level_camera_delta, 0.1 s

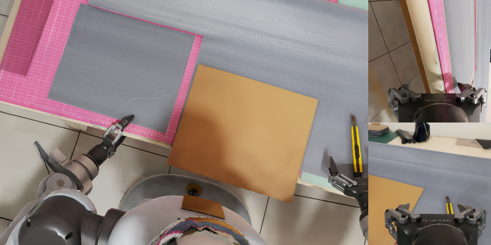R 416 1077 100, -2 59 81, 100 0 2, 102. L -159 1247 206, 53 51 68, 31 -86 40, 98. Camera 1211, 0 99 17, 100 0 0

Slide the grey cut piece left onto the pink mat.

L485509497498499502498
